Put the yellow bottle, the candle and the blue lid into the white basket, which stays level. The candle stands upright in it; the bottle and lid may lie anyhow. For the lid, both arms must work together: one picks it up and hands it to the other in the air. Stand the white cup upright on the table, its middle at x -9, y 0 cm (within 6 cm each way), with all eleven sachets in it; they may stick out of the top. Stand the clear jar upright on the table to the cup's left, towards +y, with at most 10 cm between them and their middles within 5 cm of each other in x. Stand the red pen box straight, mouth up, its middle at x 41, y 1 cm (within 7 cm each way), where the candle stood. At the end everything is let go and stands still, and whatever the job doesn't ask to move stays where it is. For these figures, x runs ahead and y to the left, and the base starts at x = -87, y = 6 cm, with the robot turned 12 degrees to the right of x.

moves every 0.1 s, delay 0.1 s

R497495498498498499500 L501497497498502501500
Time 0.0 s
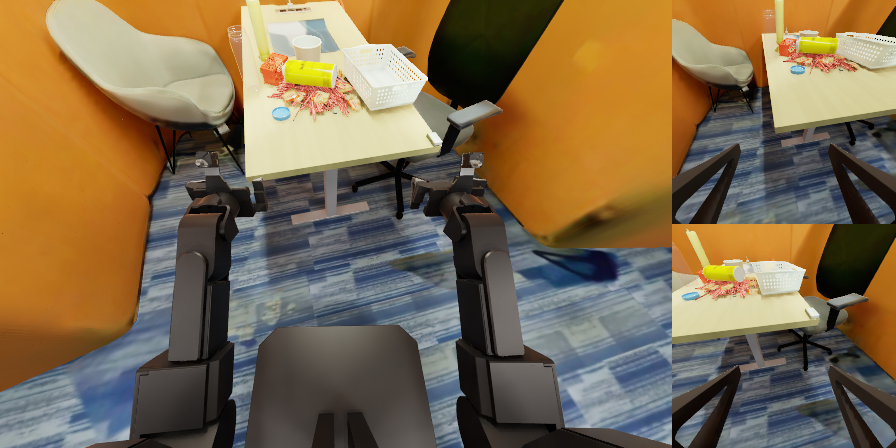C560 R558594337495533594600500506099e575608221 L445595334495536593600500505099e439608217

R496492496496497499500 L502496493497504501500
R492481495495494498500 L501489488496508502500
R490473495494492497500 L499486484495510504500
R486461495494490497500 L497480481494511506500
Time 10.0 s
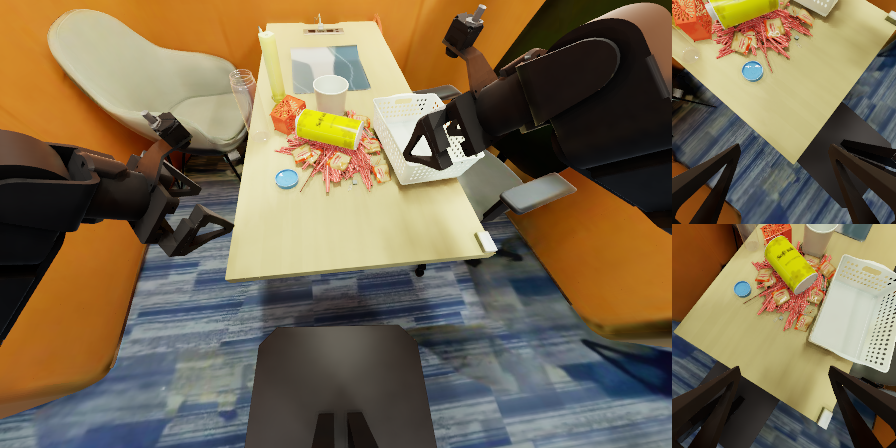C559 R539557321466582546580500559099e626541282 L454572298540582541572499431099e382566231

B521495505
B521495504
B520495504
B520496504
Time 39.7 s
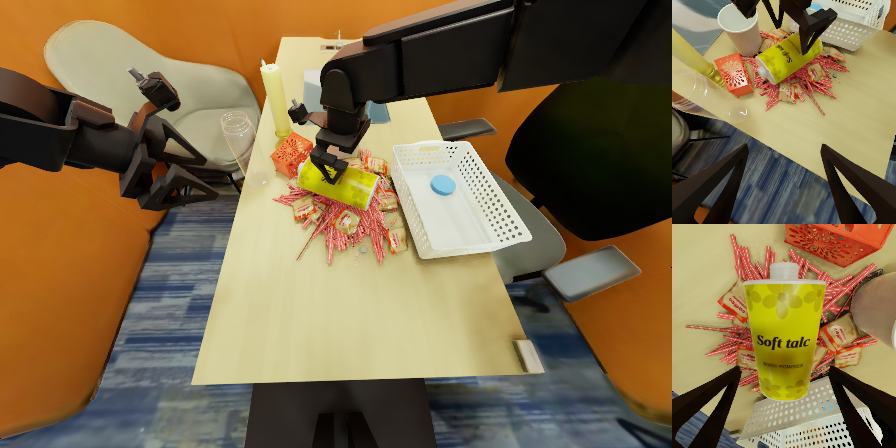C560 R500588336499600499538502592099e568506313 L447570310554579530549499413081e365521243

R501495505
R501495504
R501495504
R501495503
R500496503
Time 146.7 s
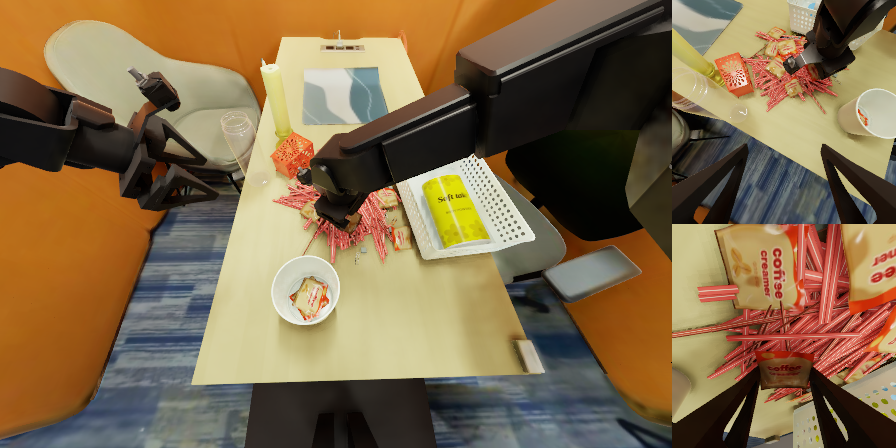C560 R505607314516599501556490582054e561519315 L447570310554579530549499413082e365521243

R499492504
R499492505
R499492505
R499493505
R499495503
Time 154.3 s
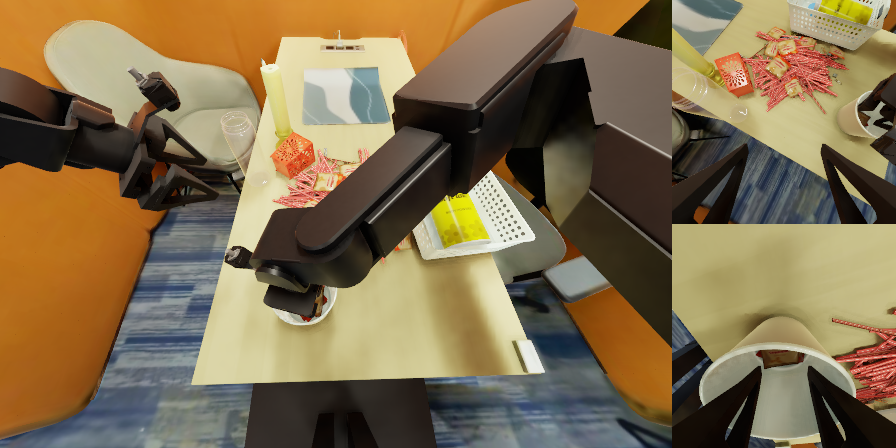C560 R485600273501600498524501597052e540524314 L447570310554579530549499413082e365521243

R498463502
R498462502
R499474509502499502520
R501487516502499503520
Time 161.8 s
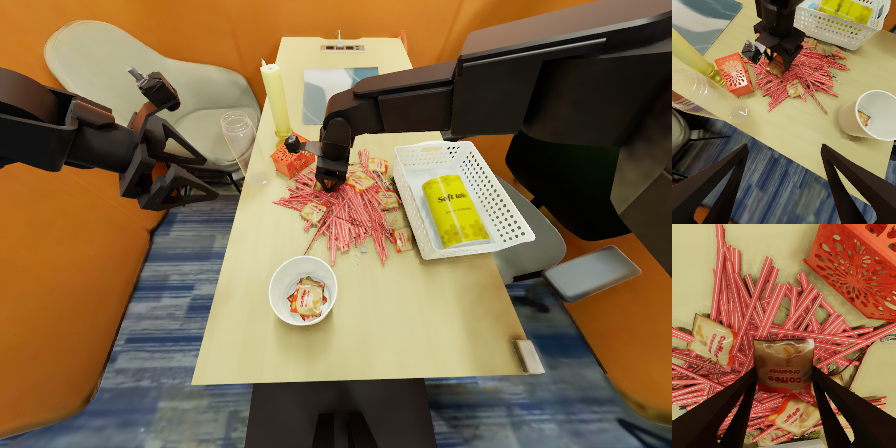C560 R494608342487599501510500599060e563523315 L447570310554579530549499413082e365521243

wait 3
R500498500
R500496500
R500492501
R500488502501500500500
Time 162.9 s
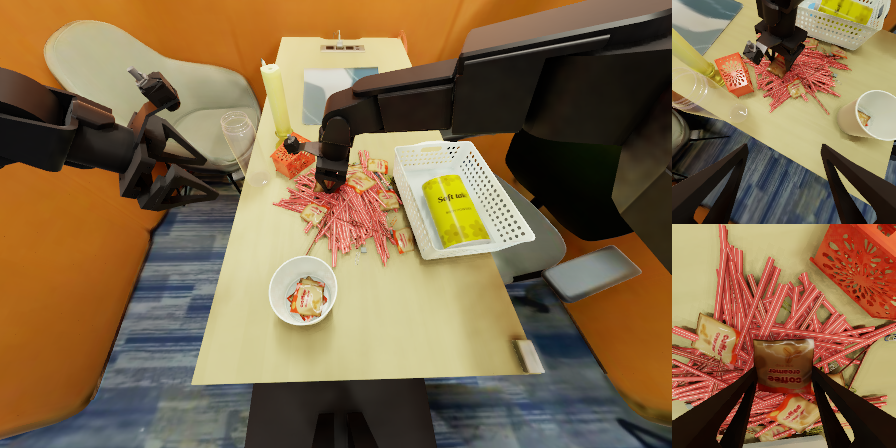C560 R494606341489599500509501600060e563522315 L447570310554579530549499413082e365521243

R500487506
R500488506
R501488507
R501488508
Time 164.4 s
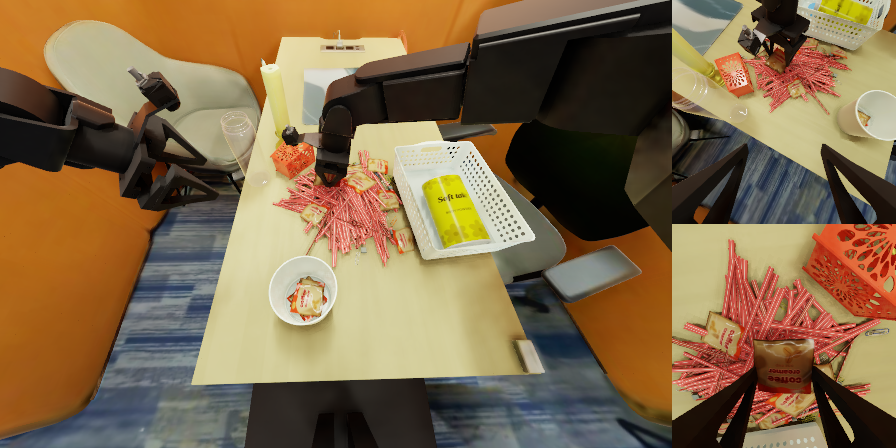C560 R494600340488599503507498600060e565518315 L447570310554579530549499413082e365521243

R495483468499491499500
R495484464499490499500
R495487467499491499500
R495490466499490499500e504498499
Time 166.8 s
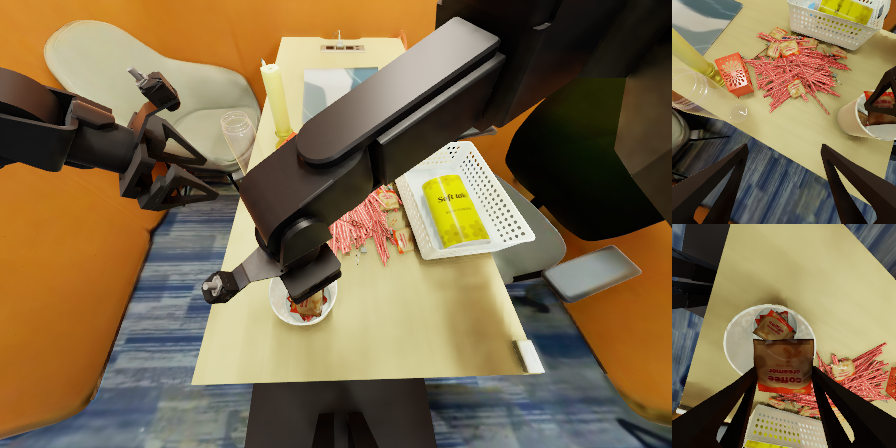C560 R485587276498600500444499583060e547505314 L447570310554579530549499413082e365521243

R500504487499496498500e486496498
R501503488500496497500
R501502491
R502503494
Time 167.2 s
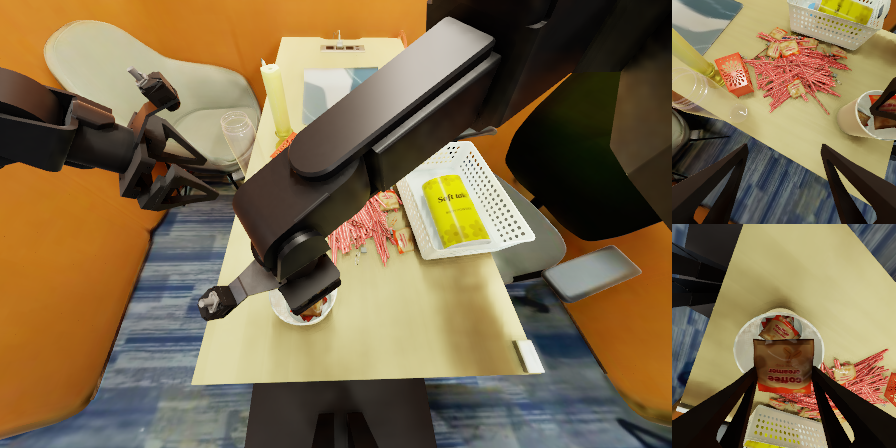C560 R485587273499600500441499581060e544504313 L447570310554579530549499413082e365521243

R502503496
R502503497
R502503497
R502502497
R501502497
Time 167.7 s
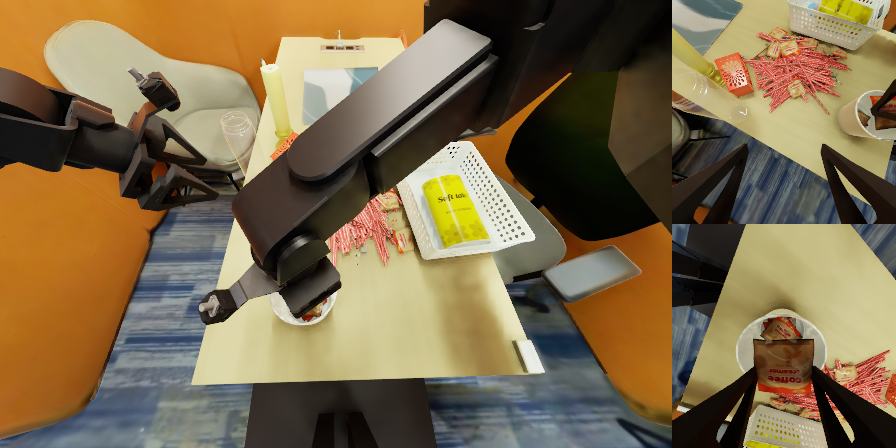C560 R485588273499600500441500581060e543504313 L447570310554579530549499413082e365521243

hold
hold
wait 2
R500506500
R500511501
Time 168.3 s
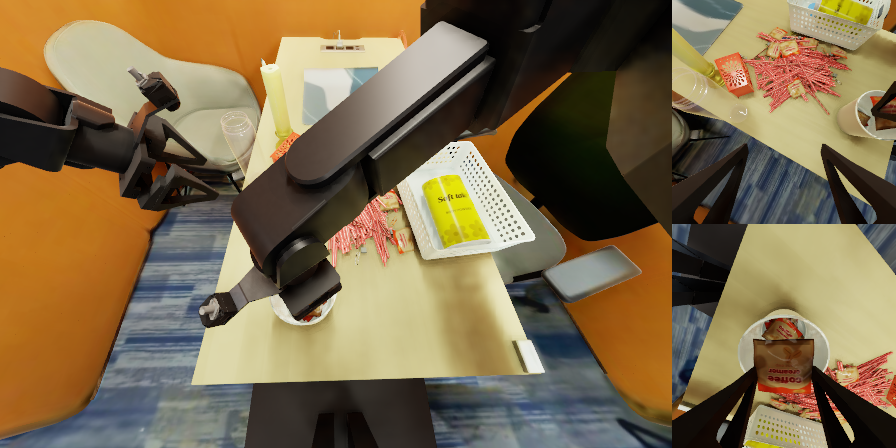C560 R486588272501600500441500580060e543505313 L447570310554579530549499413082e365521243

R499515503
R498516502
R497517500
R498516499e502524504
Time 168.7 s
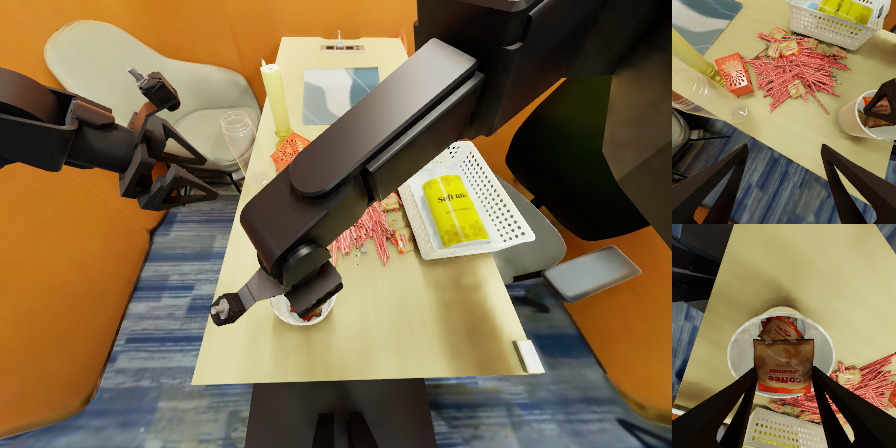C560 R486592274501600501440499580060e542506313 L447570310554579530549499413082e365521243

R498511498e504521503
R498511497497502501500
R498509501
R498508502
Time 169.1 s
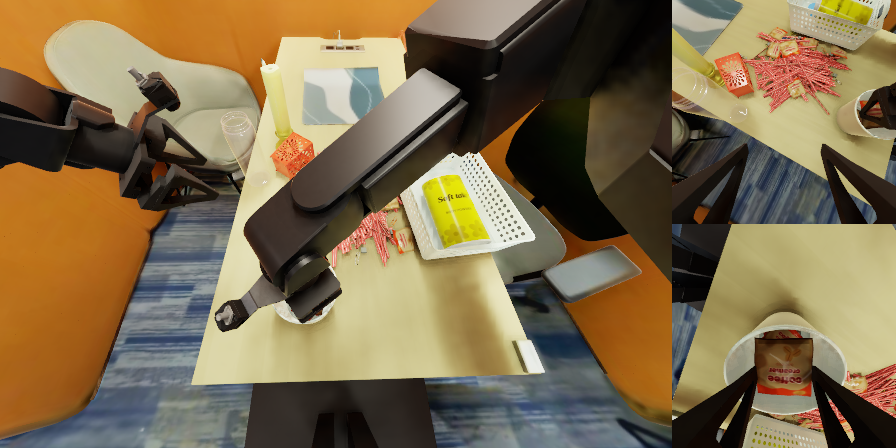C560 R485596273500600501439499579060e541512314 L447570310554579530549499413082e365521243

R499510500
R499511501
R500509500e505517502
R499508500e506517502
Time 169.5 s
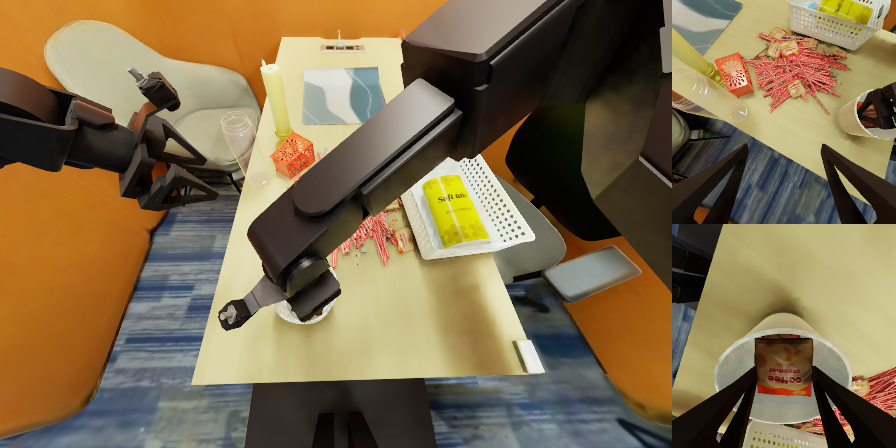C560 R486598273501600501439500579060e541513314 L447570310554579530549499413082e365521243

R498507500
R498504503499502501514
R498503503
R499502502
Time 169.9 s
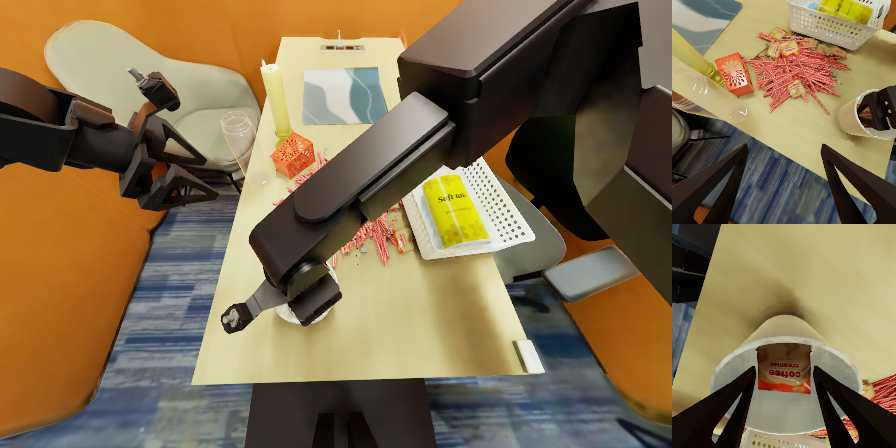C560 R486600272501600500439500579068e541516314 L447570310554579530549499413082e365521243

R499502502499502501492
R499502502499502501492
R499502502499502501495
R498502501
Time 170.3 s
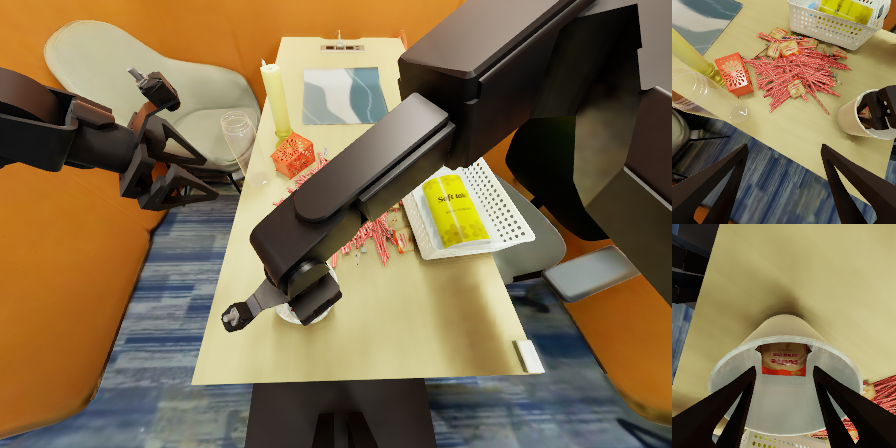C560 R486600273501600500440501580064e542517314 L447570310554579530549499413082e365521243

hold
hold
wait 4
R500496503500500500493
R500492506500500500493
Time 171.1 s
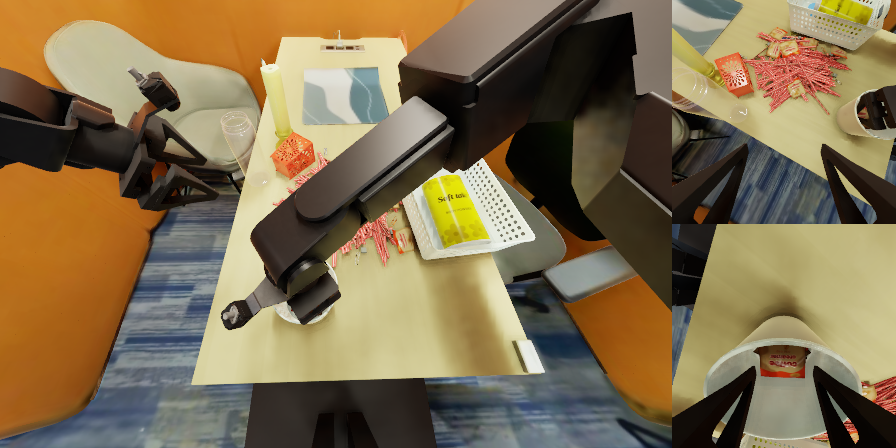C560 R485600273500600499440501580061e543517315 L447570310554579530549499413082e365521243

R501487506
R501483505
R501466505
R501452504
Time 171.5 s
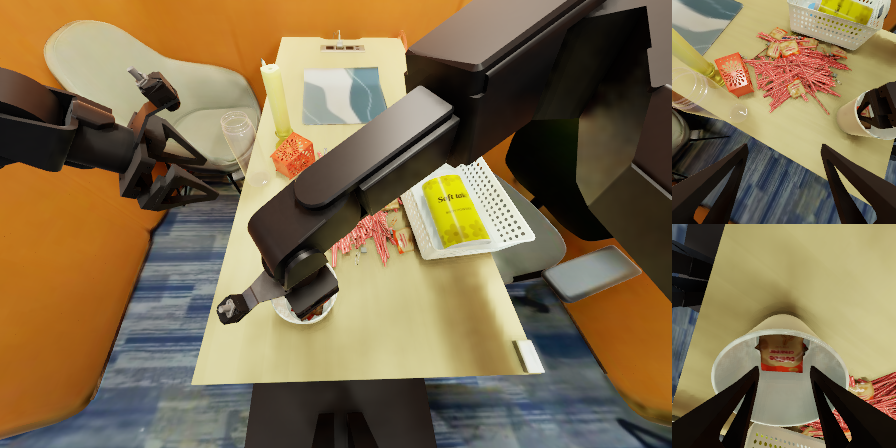C560 R485595273501600497442503581057e545514315 L447570310554579530549499413082e365521243

R503465511503500501509
R507486516503502500509
R515498525501506497506e514480497
R518500532501508496500e516478496
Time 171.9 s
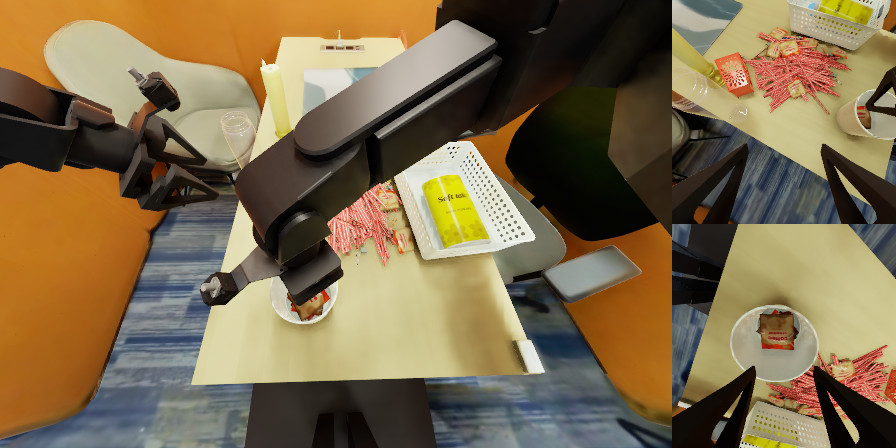C560 R486586277500600498443502582065e549507314 L447570310554579530549499413082e365521243

R514498531504507497500
R512499529502508498500
R515501529501507497500
R519501538501510496500e516487496
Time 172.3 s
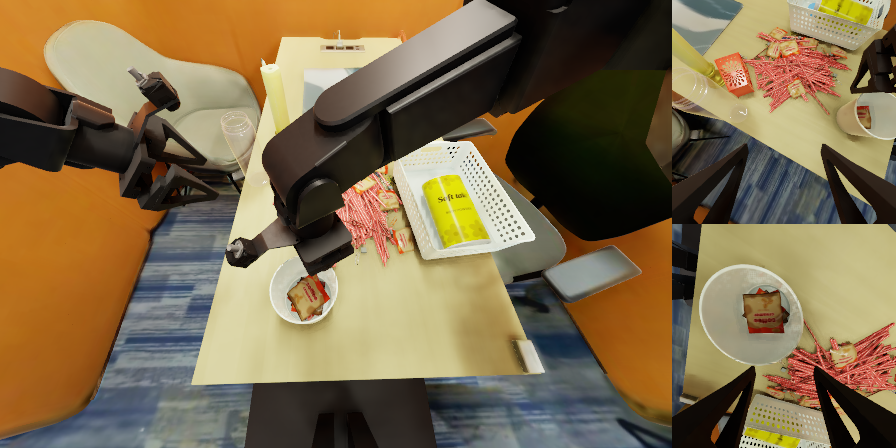C560 R492587288503600498451503587065e555503313 L447570310554579530549499413082e365521243

R514499529502508497500e509486496
R513498530503507497500
R515500532502507497500
R519502540502510496500
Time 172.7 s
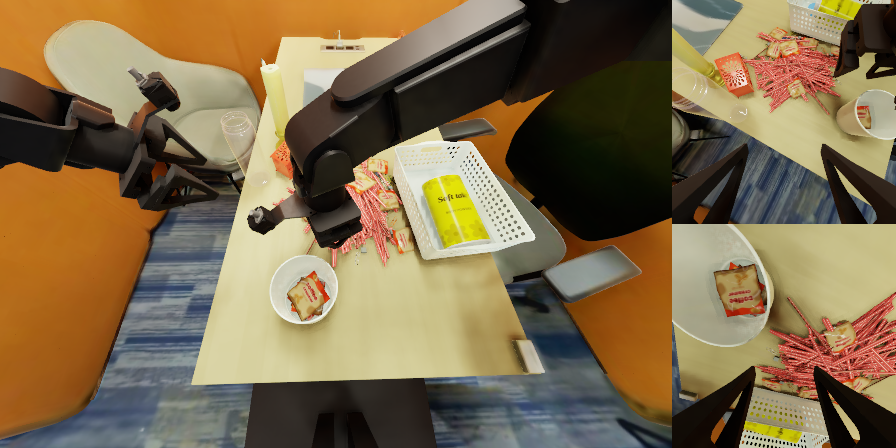C560 R496588297505600498459504591065e560502313 L447570310554579530549499413082e365521243

R514500529501508497500
R512500527501507498500
R515500531501507497500
R519502539501510496500
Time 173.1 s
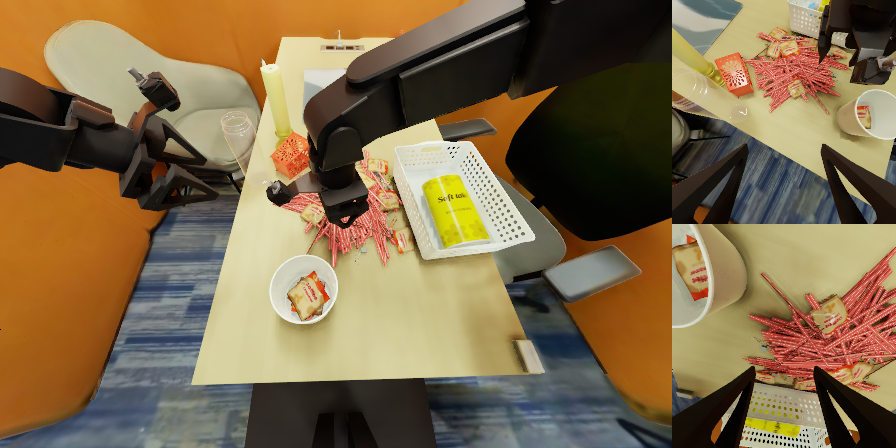C560 R501590310508600497469505595065e564502312 L447570310554579530549499413082e365521243

R514501529501508497500
R513502527501507498500e507504500
R515502529501507497500e507505500
R518505536501510497500
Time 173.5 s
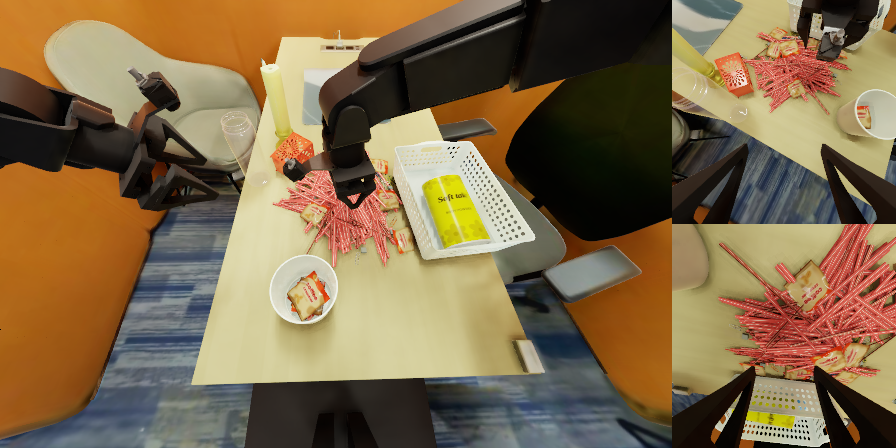C560 R506590320511599498477505597065e566502312 L447570310554579530549499413082e365521243

R511504525500507499500
R511503524500507498500
R514505527499508498500
R518507535500510497500
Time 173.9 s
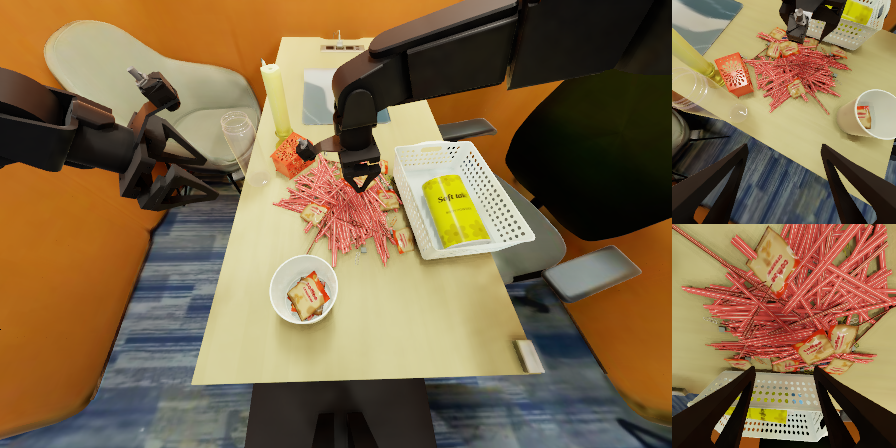C560 R511591332513599497487505599065e568504312 L447570310554579530549499413082e365521243

R514506525500508497500
R513505524500507497500
R513505526499507497500
R517507534500510497500
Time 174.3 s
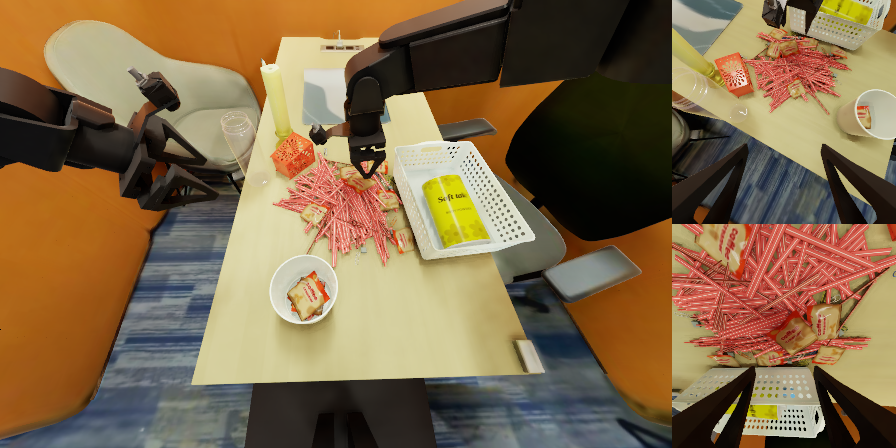C560 R517593343515599495498505600065e567507313 L447570310554579530549499413082e365521243

R509506524500506498500
R507507522500506498500
R508510523500507497500
R511512526500508496500
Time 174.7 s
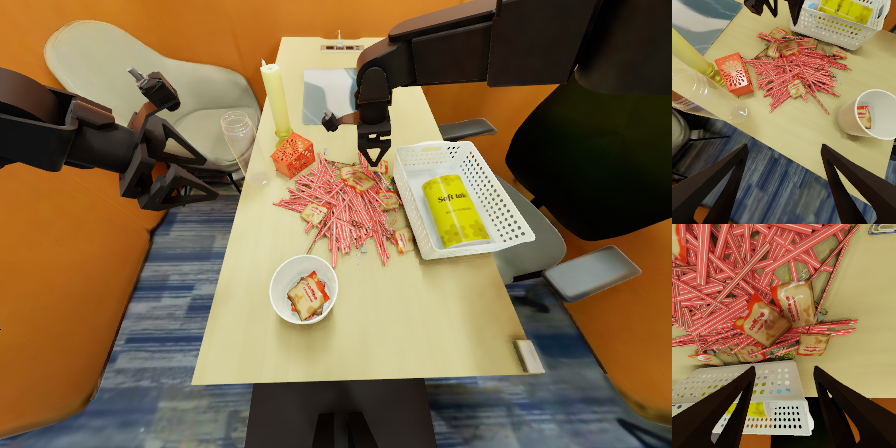C560 R521595353517598494507505600065e565509314 L447570310554579530549499413082e365521243

R507508517499505497500
R504506515500505498500
R502505513500504499500e491511502
R503507511500503499500
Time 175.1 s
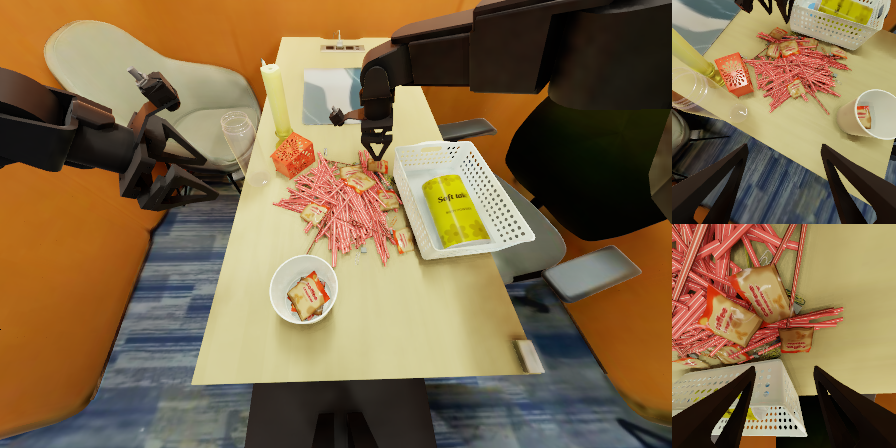C560 R525598360519598492515505599065e562514315 L447570310554579530549499413082e365521243

R500507509500503499500
R497503508
R494500505
R495503503500501500500
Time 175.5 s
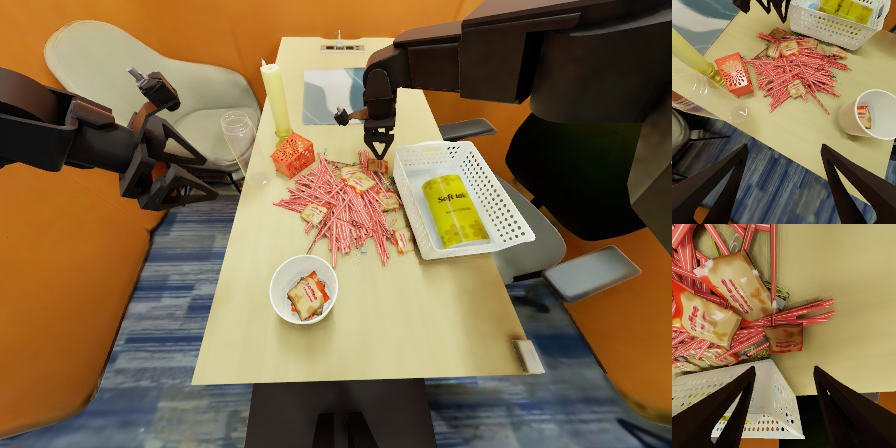C560 R528600364521597492519504598065e559518315 L447570310554579530549499413082e365521243

R497505503
R497506503500502500500
R496505503
R495503502
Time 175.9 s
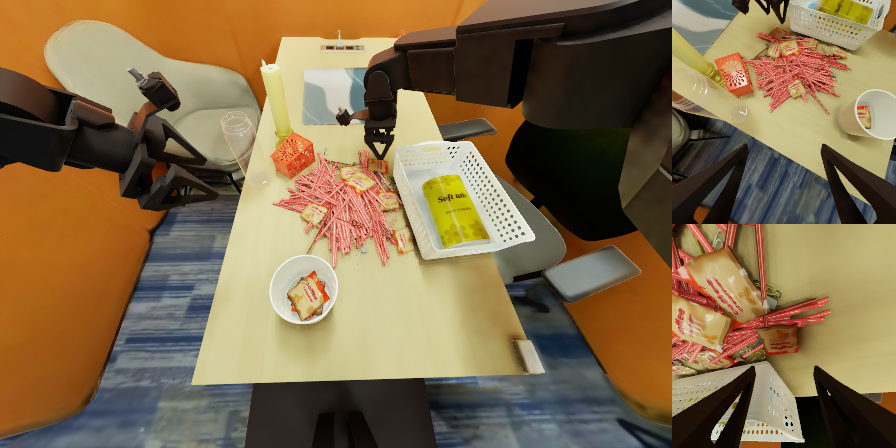C560 R529602365521597491522504597065e558519315 L447570310554579530549499413082e365521243

R494501500
R493500498
R493500498
R493500498
R493500498
R494499499
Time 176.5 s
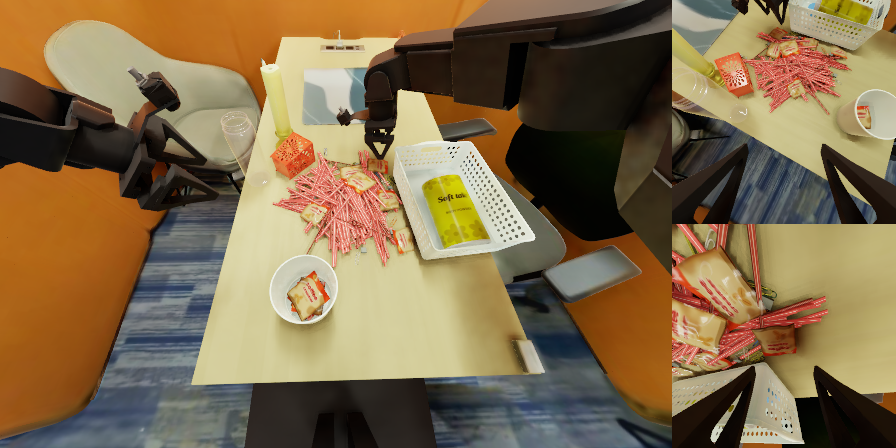C560 R529602366521597491523504597065e557520315 L447570310554579530549499413082e365521243

R496499499
hold
hold
hold
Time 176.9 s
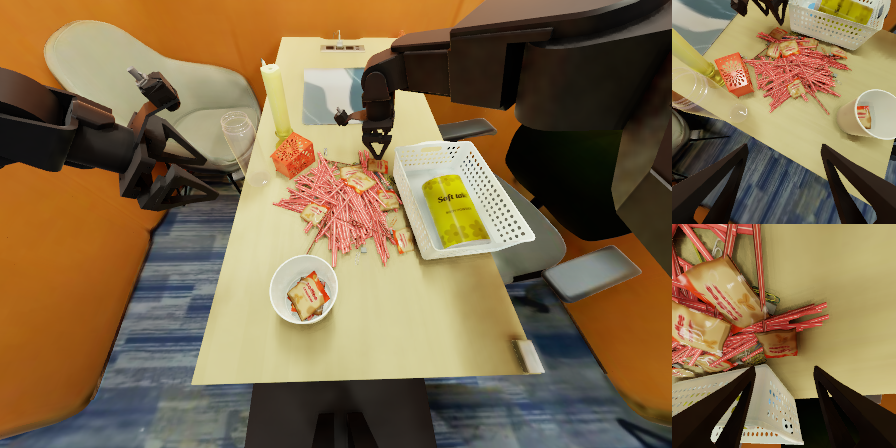C560 R528602366521597491522504597065e557520315 L447570310554579530549499413082e365521243

R498503498500497499500
R496506496501493499500
R495509494501490499500
R493510492500490499500
R497509495500494499500
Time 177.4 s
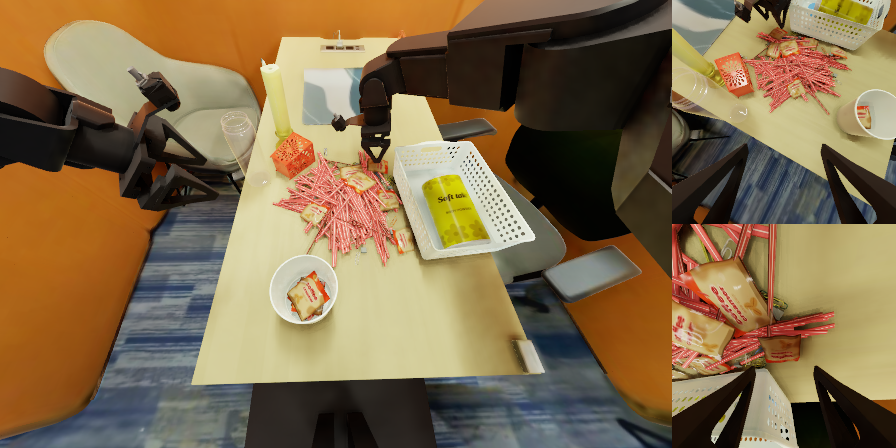C560 R526604364521598495512502599065e556520315 L447570310554579530549499413082e365521243

R499510496
R502511497e503511500
R502511498e503512500
R500510498
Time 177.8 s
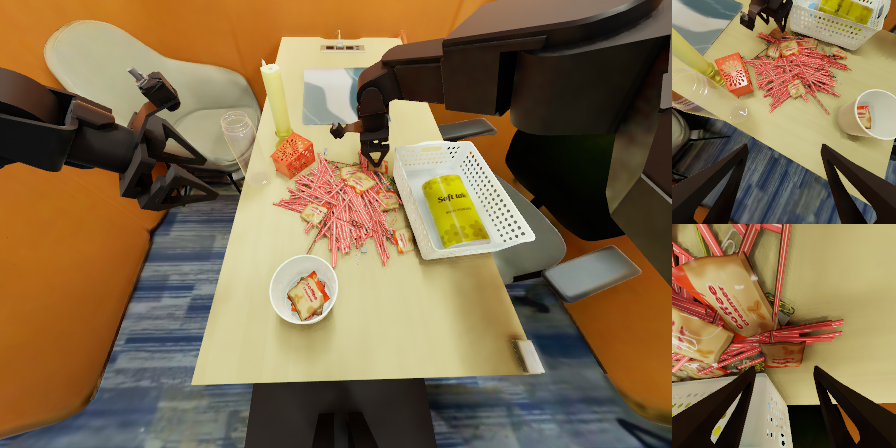C560 R525608363522597495508503600065e556522315 L447570310554579530549499413082e365521243

R504507502
R504505503
R503507501
R502508500
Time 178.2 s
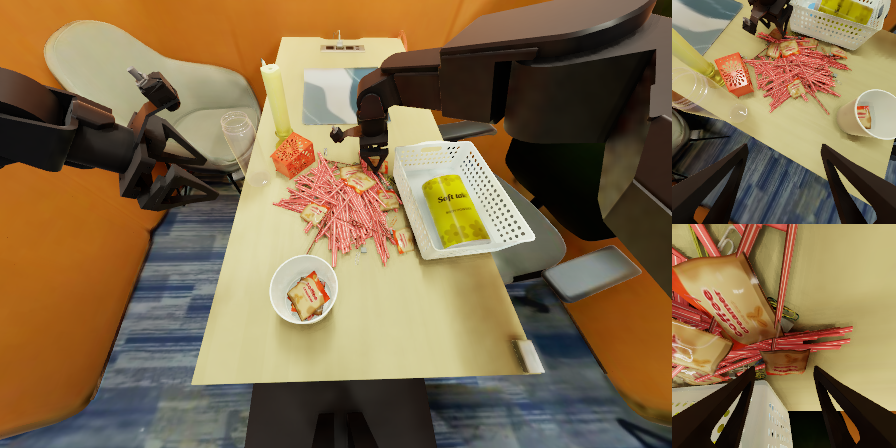C560 R526610363522597495509503600065e556524315 L447570310554579530549499413082e365521243

R502507500
R502506501
R501505501
R501505501
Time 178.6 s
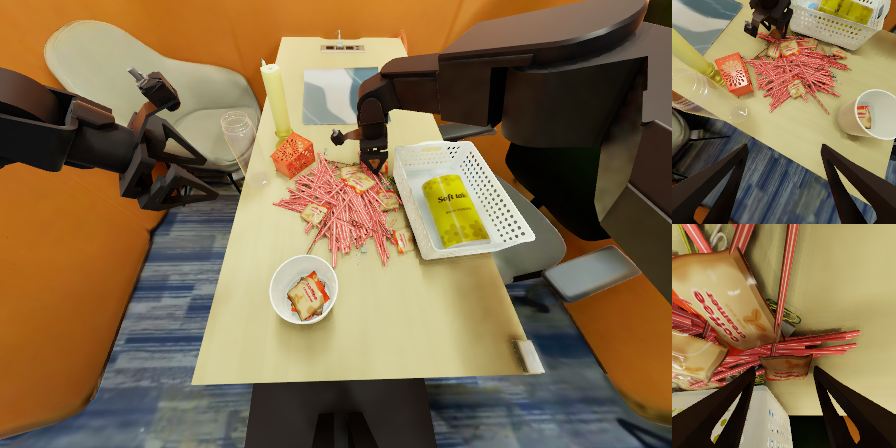C560 R526612363522597495509503600065e556525315 L447570310554579530549499413082e365521243

R501505500
R502504500
R501503500
R501503500
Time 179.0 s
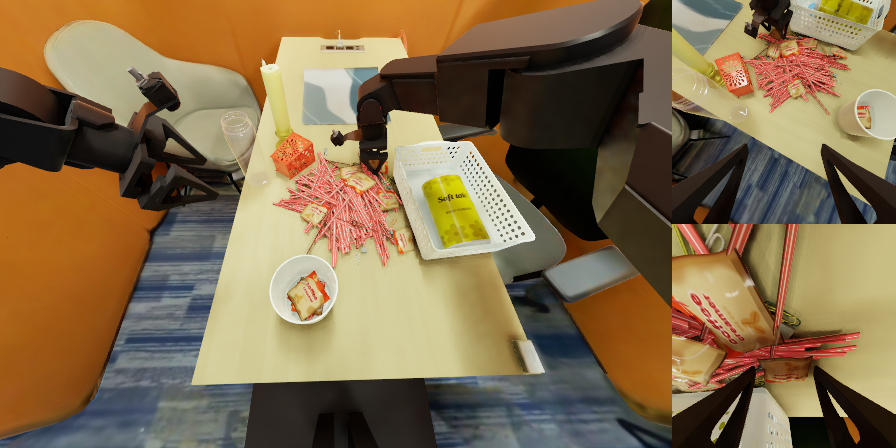C560 R526612363522598495509503600065e555526315 L447570310554579530549499413082e365521243

R501503500
R501503500
R502503500
R502503499
R501502499
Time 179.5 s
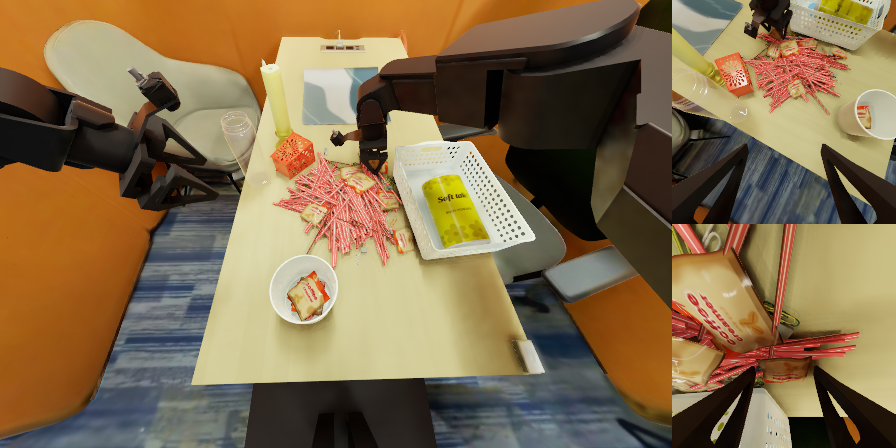C560 R526612363522597495509503600065e555526315 L447570310554579530549499413082e365521243

R501502499
R501502499
R501502499
R501502499
R501502499
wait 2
R501502499
R501501499
R501502499
R501503499
R500504499
R500504499
R500504498
R501504498
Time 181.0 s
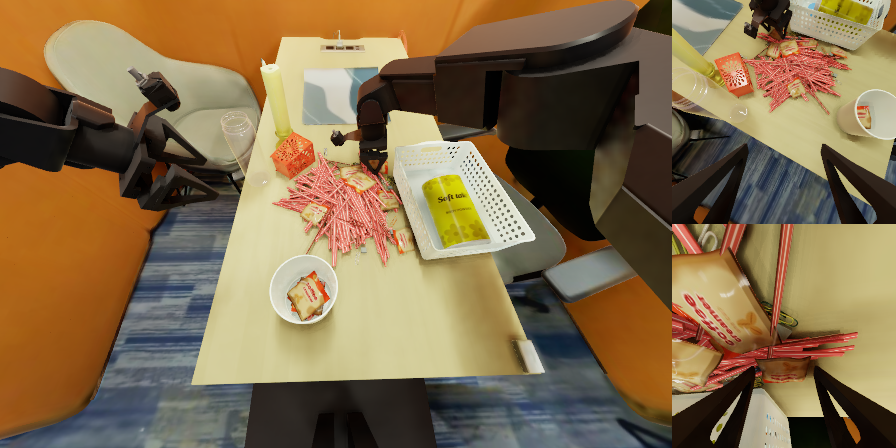C560 R526613364522597495509503600066e555526315 L447570310554579530549499413082e365521243

R500504498500500500495
R500504498499500500495
R501504497499500499495
R501504498499501500495
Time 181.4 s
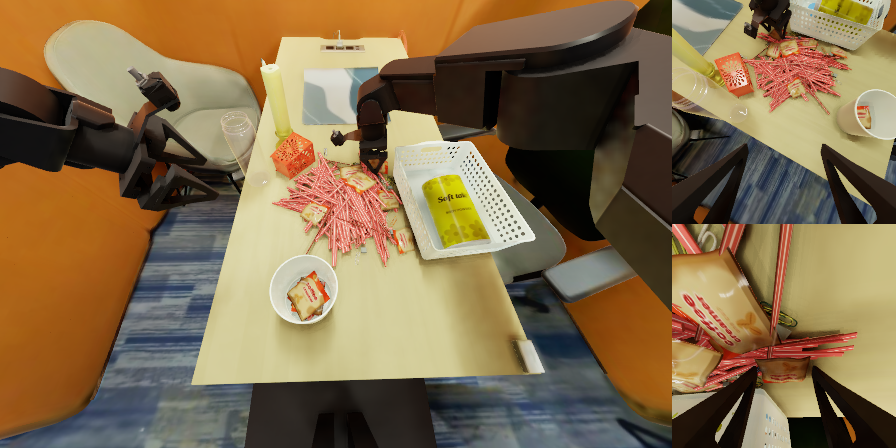C560 R526613364522597496509502600061e555526315 L447570310554579530549499413082e365521243

R500504497499501500495
R500504497499500500495
R501504498500500500495
R500504498499500500495
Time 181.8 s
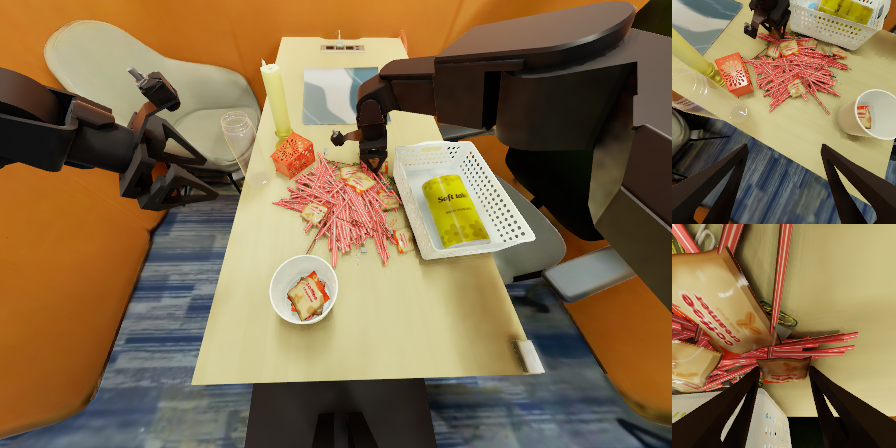C560 R526613364522597496509502600054e555526315 L447570310554579530549499413082e365521243

R500504497499500500495
R500504497499501500495
R500504497500501500495
R500504497499500500508
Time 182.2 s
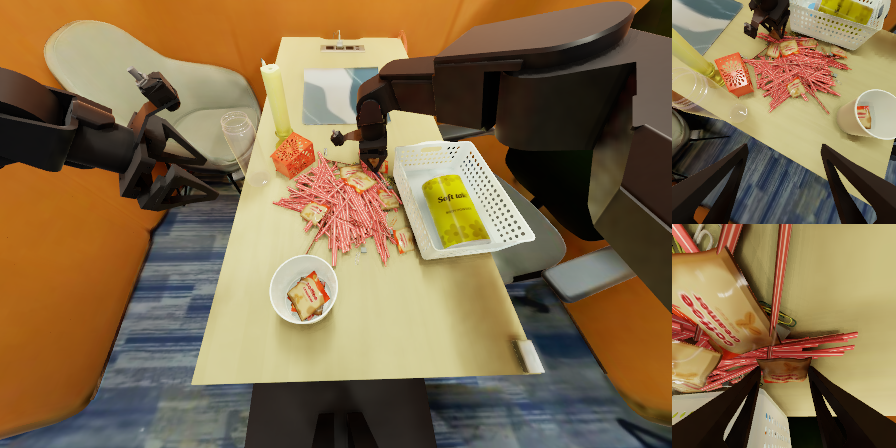C560 R526613364523597496510502599053e555526315 L447570310554579530549499413082e365521243

R500503496
R500504497
R500504497
R500504496
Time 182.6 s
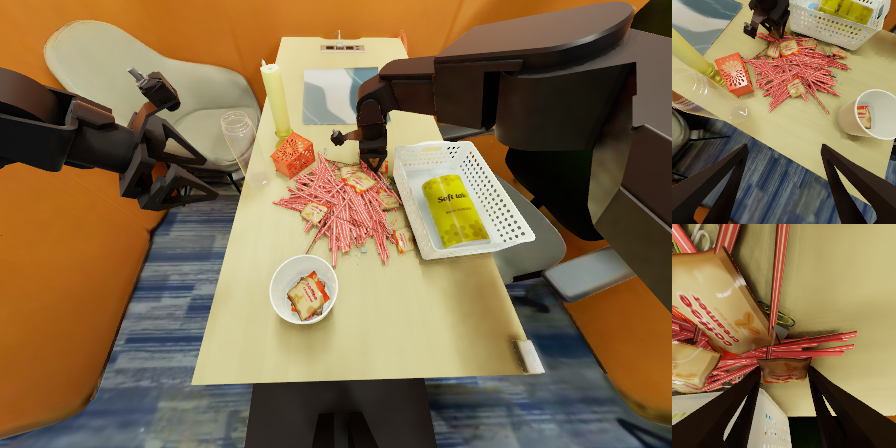C560 R526613364522597496510502599053e555526315 L447570310554579530549499413082e365521243

R500504496
R500504496
R500504497
R500503497
R500504496
R500504496
R500504496
R500504497
R500500500500500500500
R499496503
R499492503
R498489504
